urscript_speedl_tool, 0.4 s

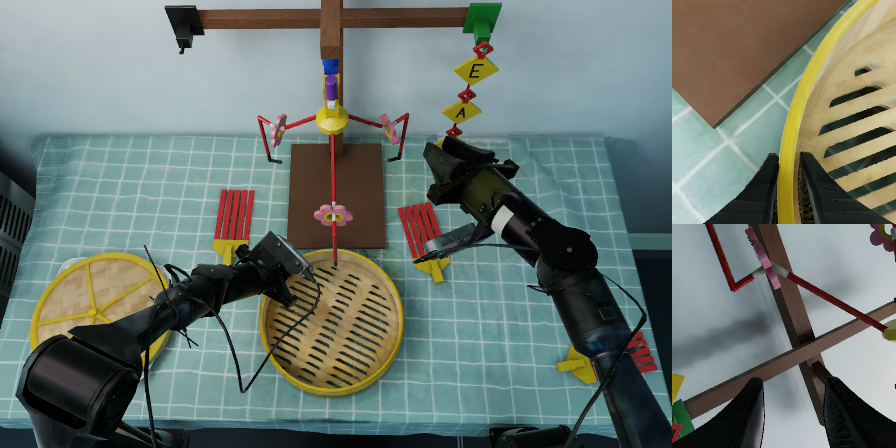R 135 583 375, -53 20 82, -83 -33 -45, 29. L -103 890 313, 44 79 43, 69 1 -72, 8. Camera 949, -1 91 41, 100 1 0

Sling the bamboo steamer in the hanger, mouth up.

speedl(in_tool([0.000, 0.000, 0.000, 0.00, 0.00, 0.00]), a=5) # right
rq_move(179) # right
speedl(in_tool([0.017, 0.003, -0.033, 0.00, -0.02, -0.05]), a=5) # left
rq_move(255) # left
